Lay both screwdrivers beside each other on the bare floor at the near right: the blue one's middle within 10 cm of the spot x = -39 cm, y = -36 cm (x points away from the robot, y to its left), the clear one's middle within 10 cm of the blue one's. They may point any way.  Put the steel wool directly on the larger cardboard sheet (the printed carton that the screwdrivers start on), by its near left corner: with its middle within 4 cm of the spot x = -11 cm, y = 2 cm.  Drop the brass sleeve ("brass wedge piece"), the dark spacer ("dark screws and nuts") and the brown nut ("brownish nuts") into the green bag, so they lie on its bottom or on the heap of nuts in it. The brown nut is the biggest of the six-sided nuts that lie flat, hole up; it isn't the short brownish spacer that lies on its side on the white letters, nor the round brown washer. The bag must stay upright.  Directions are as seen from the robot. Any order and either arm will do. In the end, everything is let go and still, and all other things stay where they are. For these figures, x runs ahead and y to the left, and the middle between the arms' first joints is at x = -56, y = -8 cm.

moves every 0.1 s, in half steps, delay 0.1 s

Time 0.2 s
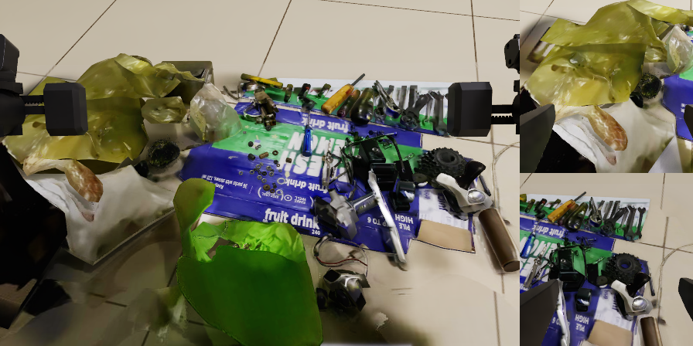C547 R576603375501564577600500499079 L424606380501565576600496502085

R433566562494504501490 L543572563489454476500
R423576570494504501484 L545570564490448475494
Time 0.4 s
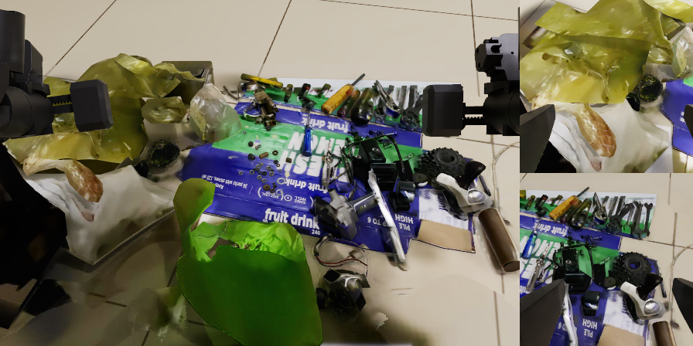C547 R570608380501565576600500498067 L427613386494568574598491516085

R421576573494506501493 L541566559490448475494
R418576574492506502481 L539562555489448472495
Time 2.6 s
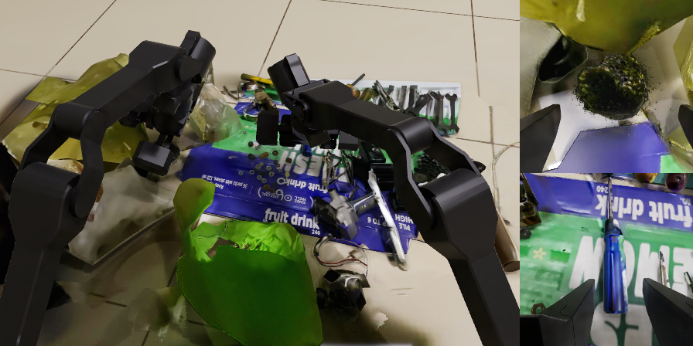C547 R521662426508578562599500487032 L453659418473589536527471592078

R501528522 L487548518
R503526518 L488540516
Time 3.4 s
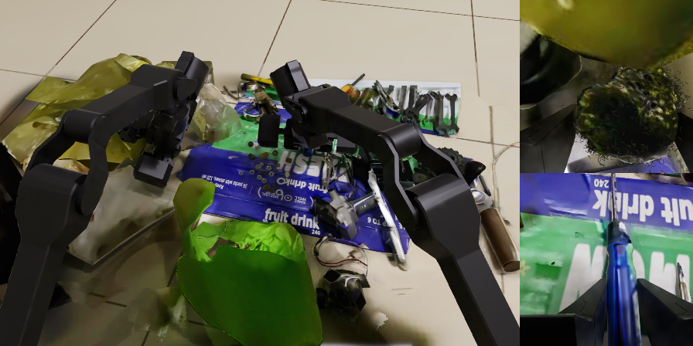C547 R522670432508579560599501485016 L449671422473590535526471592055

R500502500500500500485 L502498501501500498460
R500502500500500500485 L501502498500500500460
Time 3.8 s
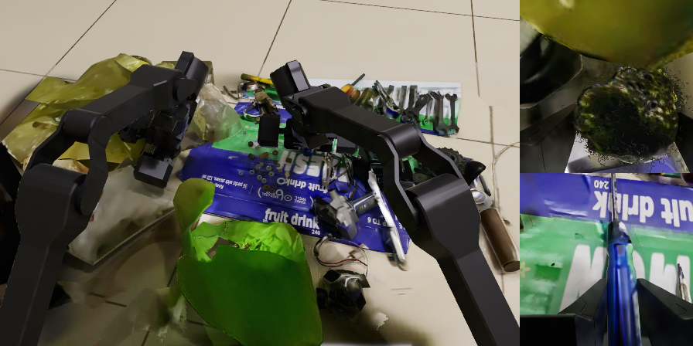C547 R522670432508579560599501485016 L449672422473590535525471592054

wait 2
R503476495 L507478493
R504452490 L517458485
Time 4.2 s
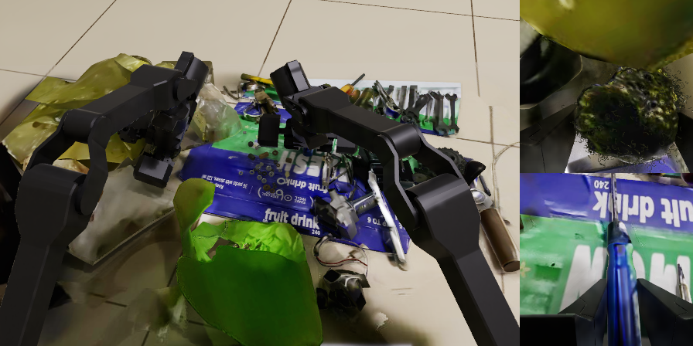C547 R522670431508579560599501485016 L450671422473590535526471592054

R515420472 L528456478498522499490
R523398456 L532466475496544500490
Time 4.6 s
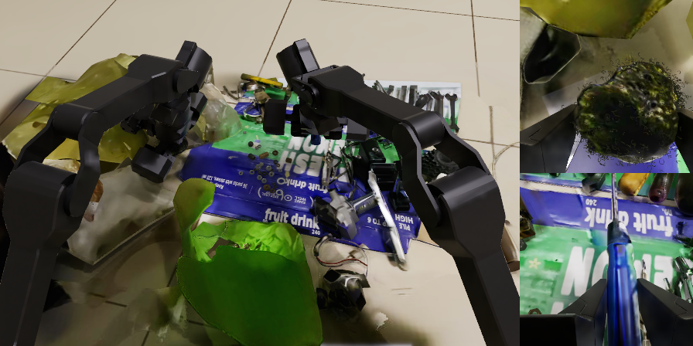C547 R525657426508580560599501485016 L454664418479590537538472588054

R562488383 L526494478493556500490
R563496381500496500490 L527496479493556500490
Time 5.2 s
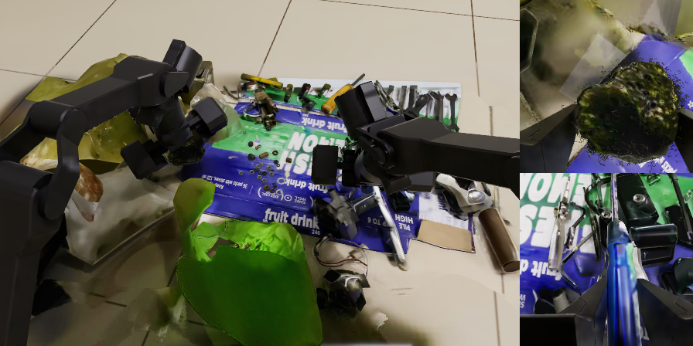C547 R545652388507580559599500488016 L462662411505594533584478550054

R563500381 L524502477494556498490
R563500381500496500490 L525504475491556499490
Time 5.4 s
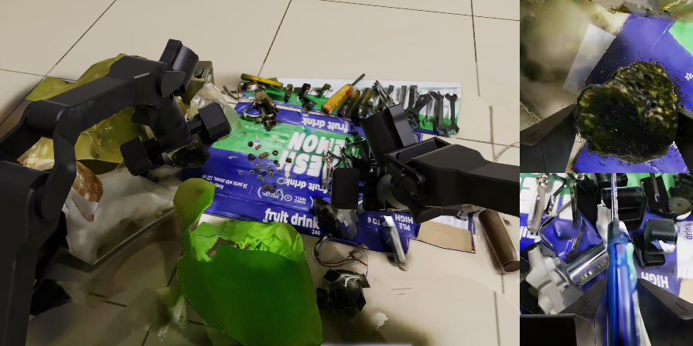C547 R549652379506580559599500489016 L463662410510595531590478538054

R563498381 L527506477493558500490
R563498381498496499490 L527506477493556500490
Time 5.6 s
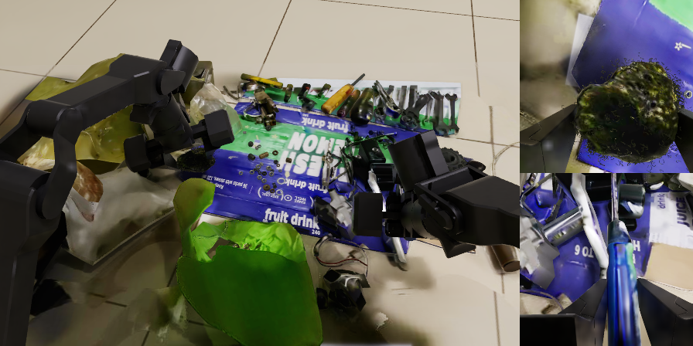C547 R557652364505580560600500490016 L466662407518595524596478515054

R562502386 L530514471493556500490
R559506391 L533516471491556499490
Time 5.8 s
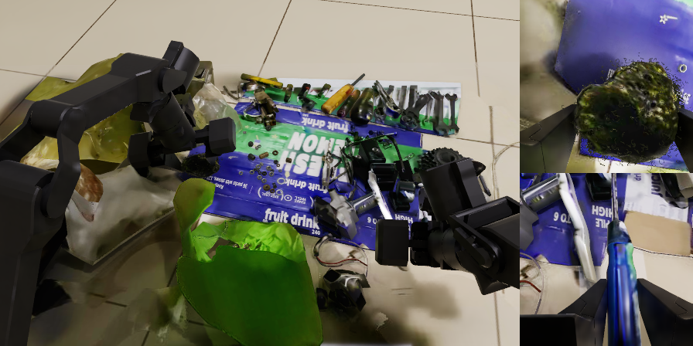C547 R562651355505580559600500491016 L468663405522596519597478501054

R549528408 L530524474496538500490
R540546426502498501490 L527530477498518499490
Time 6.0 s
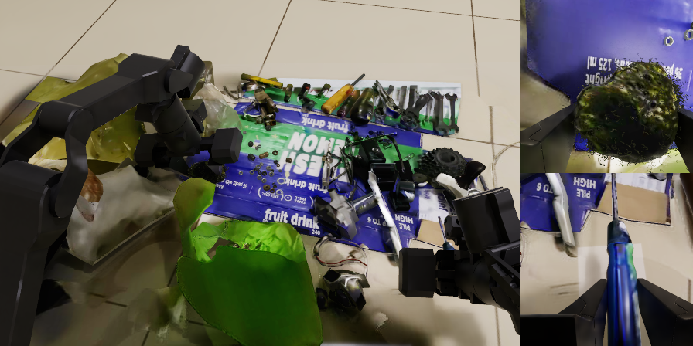C547 R569653342505581559600500492016 L472665402526596510595476480054

R524560454 L517530485
R514564474 L510522492
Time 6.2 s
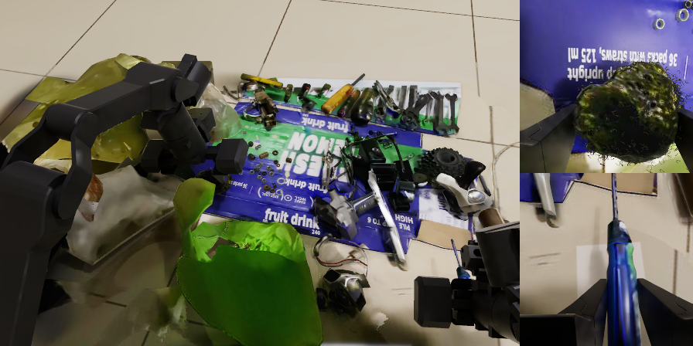C547 R572657336505580559600500492016 L474667400527596508594476476054

R506556487 L504512498500500500526
R504546493 L500504500500500500526
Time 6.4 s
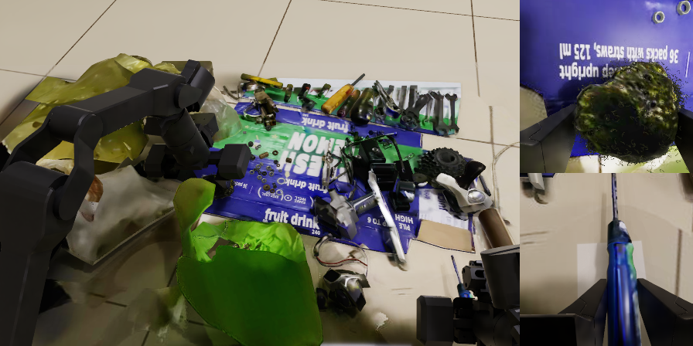C547 R574665332504581559600501493016 L475670399527596508594476476055

R501528498 L500500500500500500525
R500516500 L500500500500500500505
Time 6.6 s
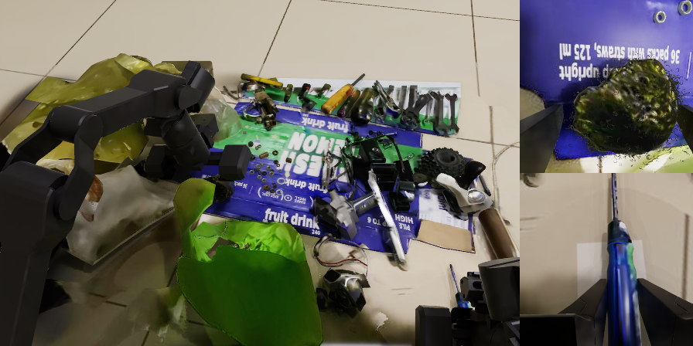C547 R574669332504581559600501493016 L475670399527596508594476476078

R502506501501500498520
R502502501501500498520
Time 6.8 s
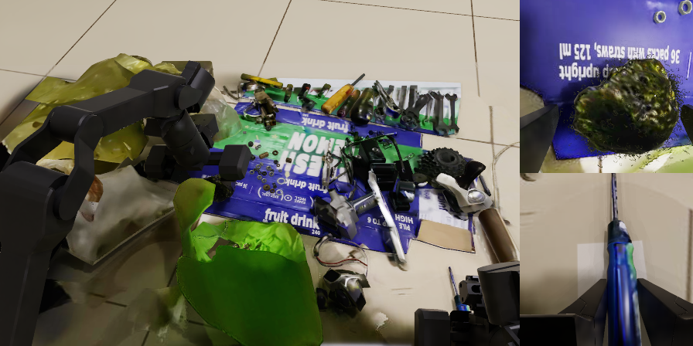C547 R574670332504580559600501493017 L475670399527596508594476476080

R499500502500500500519
hold
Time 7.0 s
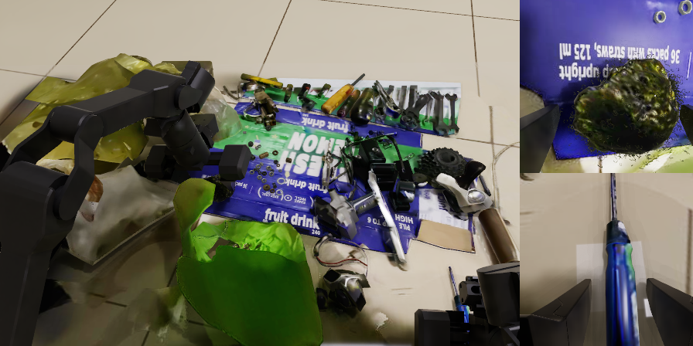C547 R574671332504580560600500493036 L475670399527596508594476476080

hold
hold
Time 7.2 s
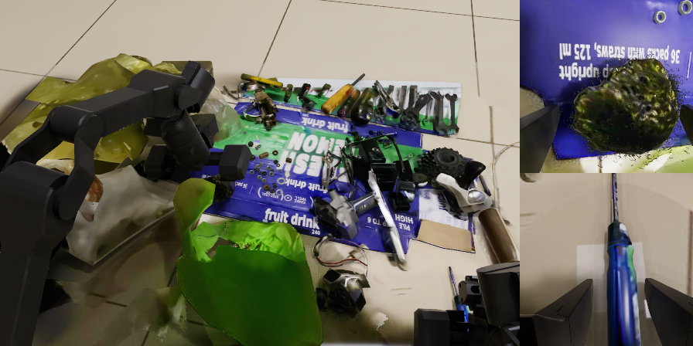C547 R574670332504580560600501493034 L475670399527596508594476476080

hold
R498466503 L504472505
R497434508 L509442508
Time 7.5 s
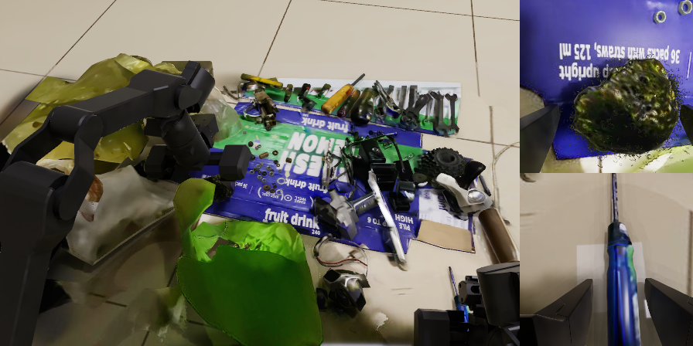C547 R574670332504580560600500493034 L475669400527596508594476476080

R485408524485502502500 L520430524514516497486
R479398534465504504500 L529438533527532495486
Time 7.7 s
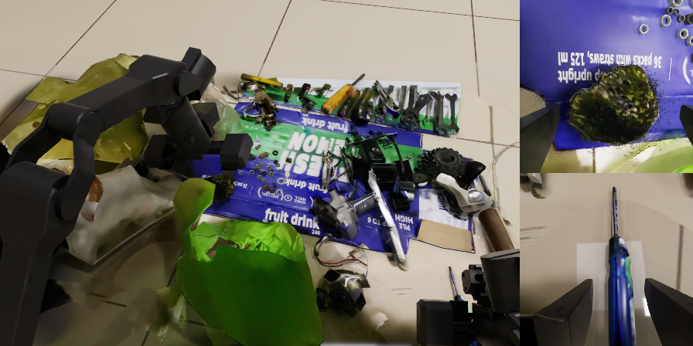C547 R574665332504581559600500493034 L476665400527596508594476476080

R466424554455504505495 L533470545538542493465
R461462563450502504495 L538496545539544491476
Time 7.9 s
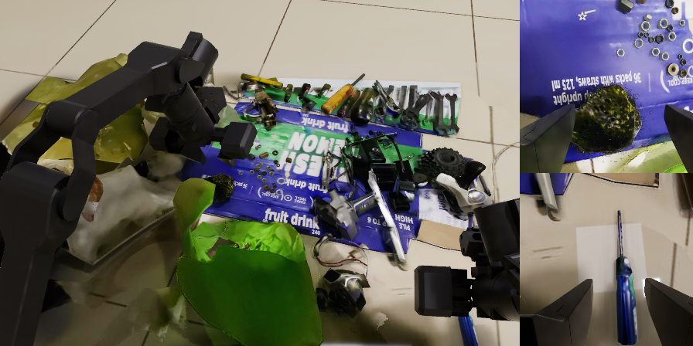C547 R571652337504589546600500491034 L480658405531594515589477460056

R465484556463502503500 L536516544539544491468
R472492544477502502500 L535520541539544491490
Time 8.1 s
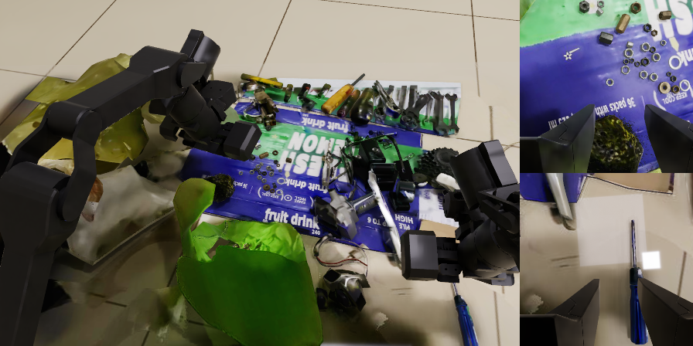C547 R567649344503595531600500491028 L484658410537590522580480444028

R486498522490500501500 L534524543538544493500
R495500508 L535524546538544493500
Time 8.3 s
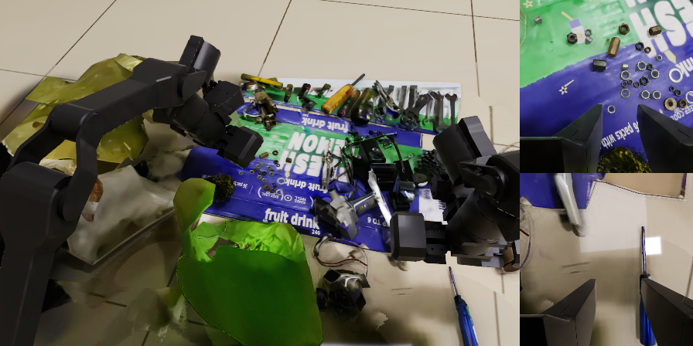C547 R565649347503597524599500490030 L487660415544585527570486430023

L532520539530534493500
L526518533522524495500
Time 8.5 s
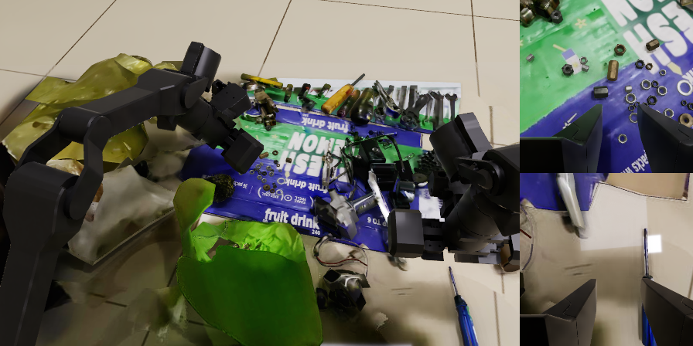C547 R565649348503597524599500490029 L491663419551580530559493419023

L515510517511512497500
L504504505
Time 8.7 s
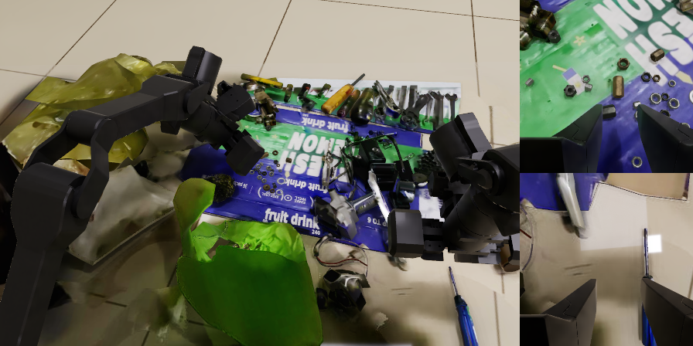C547 R565649348503597524599500490029 L493665422554578531554496416023

hold
hold
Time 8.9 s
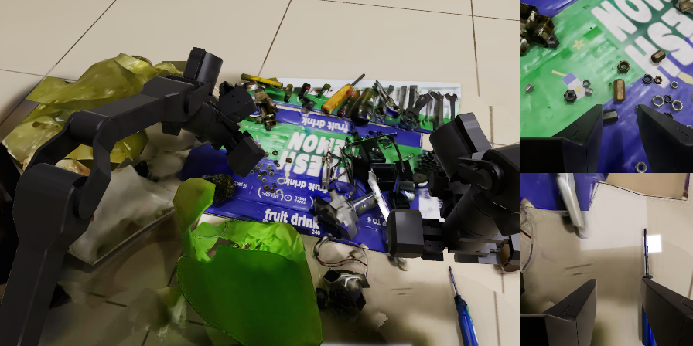C547 R565649348503597524599500490029 L493665423555577532552498414023

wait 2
L516512508
L531528515
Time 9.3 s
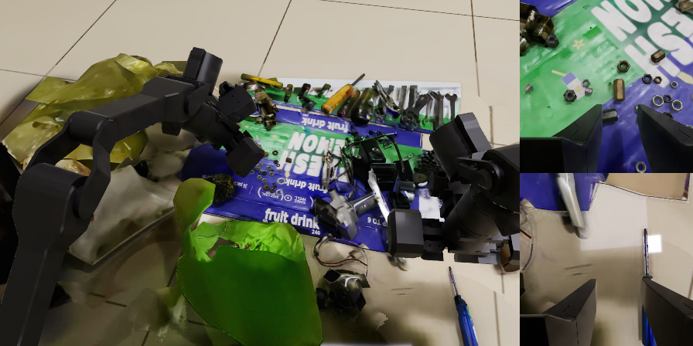C547 R565649348503597524599500490029 L494665423555577532552498414023

L534532514
L526530514
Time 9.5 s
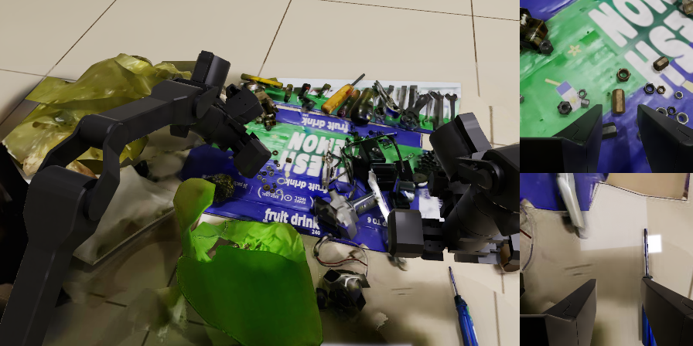C547 R565649348503597524599500490029 L497668424555577531551498414023

L516522512
L512514507
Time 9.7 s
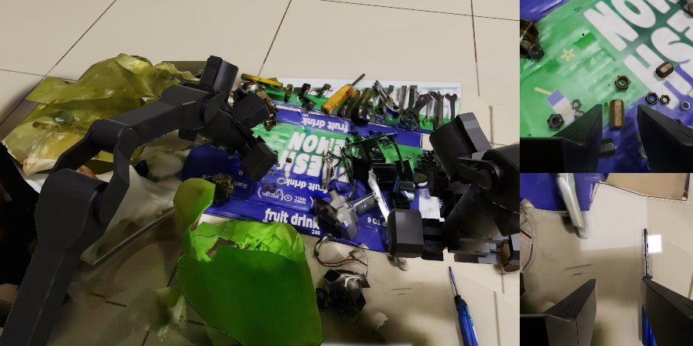C547 R565649348503597524599500490029 L499671425555577531551498414023

L507508504498500499477
L503506502498500499477
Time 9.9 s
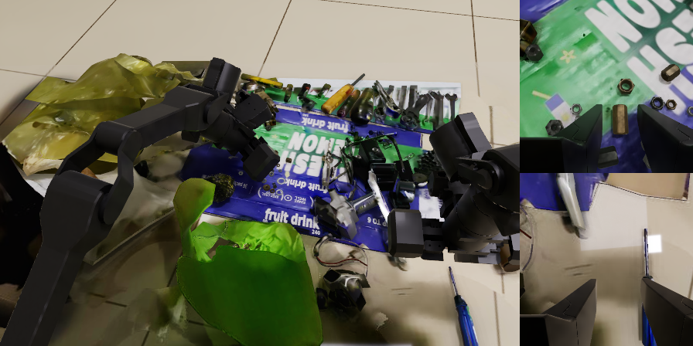C547 R565649348503597524599500490029 L500672426555577532552498414016

L502502501500500500491
L500502500500500500494
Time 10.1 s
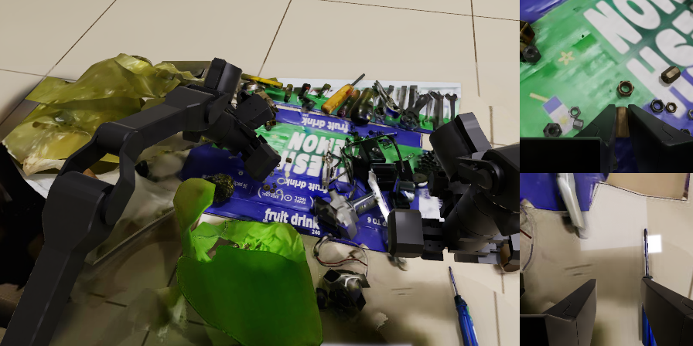C547 R565649348503597524599500490029 L501673426556577531552498414006

L501504498500500500494
L498504499500500500494
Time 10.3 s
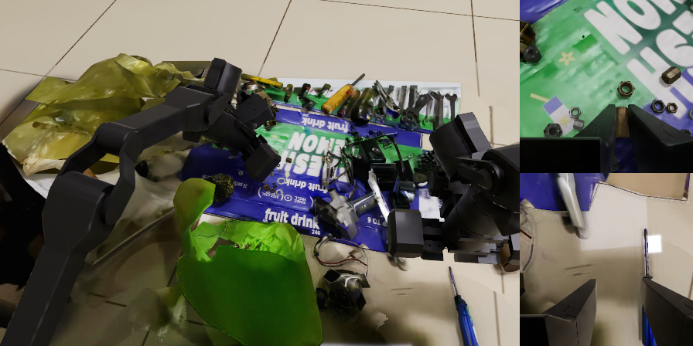C547 R565649348503597524599500490029 L501673426556577531552498414006

L501502498
hold
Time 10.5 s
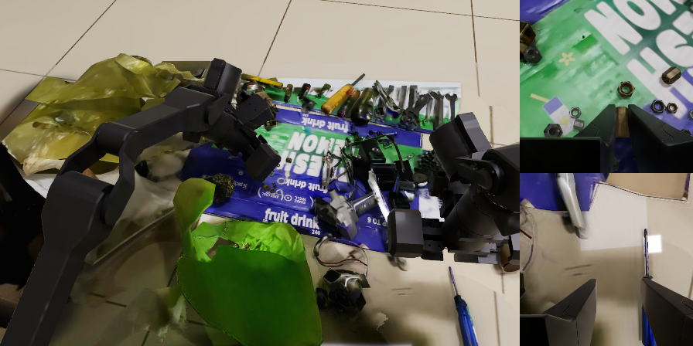C547 R565649348503597524599500490029 L501673426556577532552498414006

L499480494
L498454492
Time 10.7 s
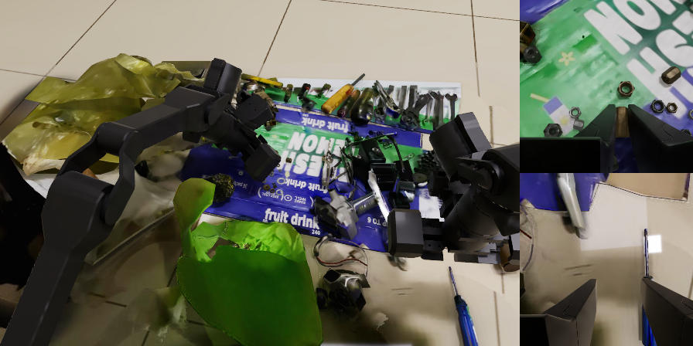C547 R565649348503597524599500490029 L501672426556577531552498414006

L493424477495490504494
L492402464490484505494
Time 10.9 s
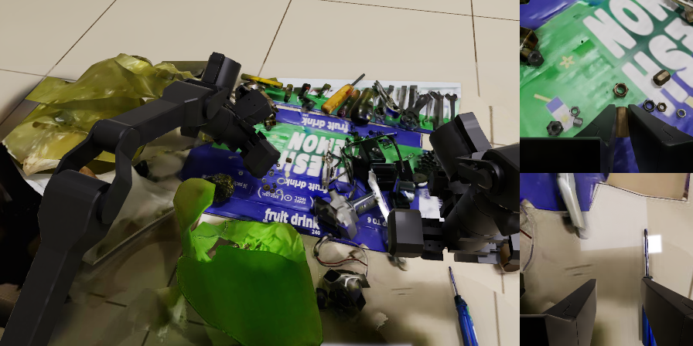C547 R565649348503597524599500490029 L500669425555577531552497414006

L485420441481470512494
L484446424474462515494
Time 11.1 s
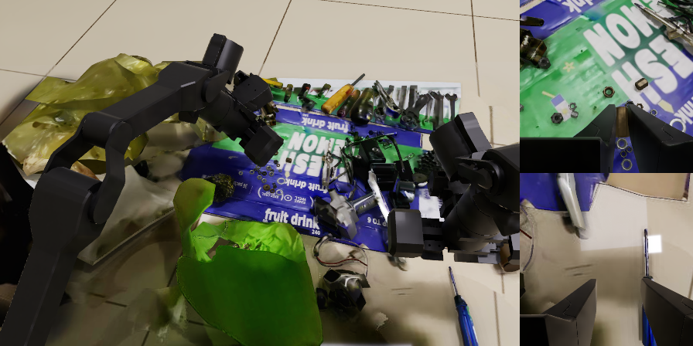C547 R565649348503597524599500490029 L500660422552579532556496418006

R486502522 L482480416471456520494
R471502546 L482494416471456520494
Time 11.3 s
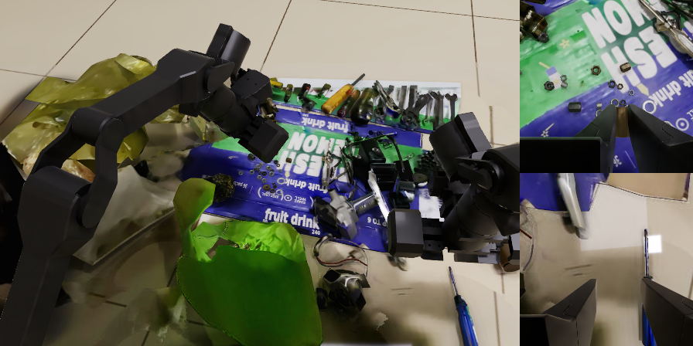C547 R565649348503597524599500490029 L498654415543585531567493426006

R452504581 L478502418472456518494
R440506599 L480504419470456517494
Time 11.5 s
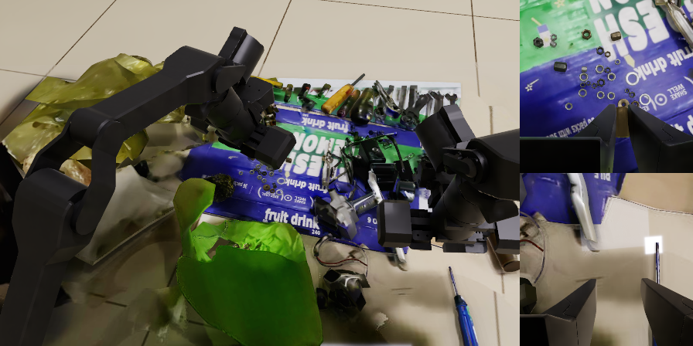C547 R561649354502597523600500490029 L495653404529592527580492441006

R432506611 L482504416470456517494
R433508614 L480502412472456518494
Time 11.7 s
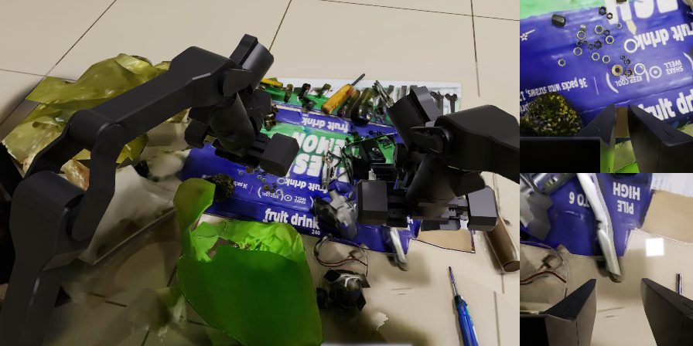C547 R554650365502597523600500490029 L493653395520596521589492455006

R431510617499500502500 L479510406475460517494
R459506569 L487510442485478509494
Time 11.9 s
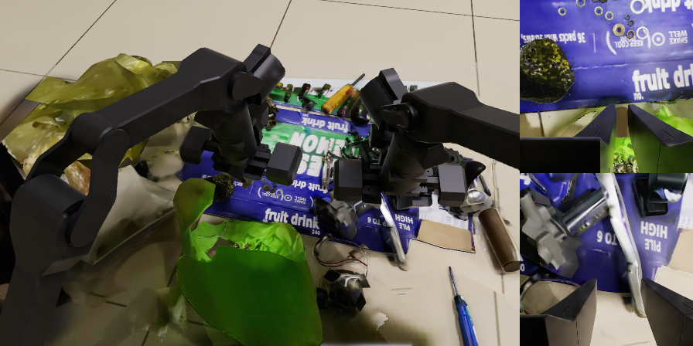C547 R549651374502597523600500490029 L492653388512598516594494465006

R487502520 L496506481496492502494
L501496503
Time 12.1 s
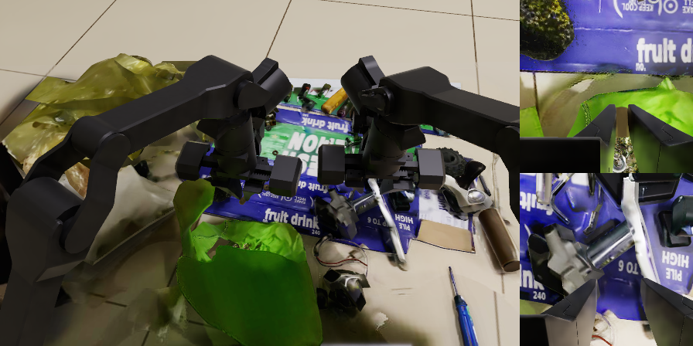C547 R544652382502597523600500491029 L490654380506599511597497476006

hold
hold
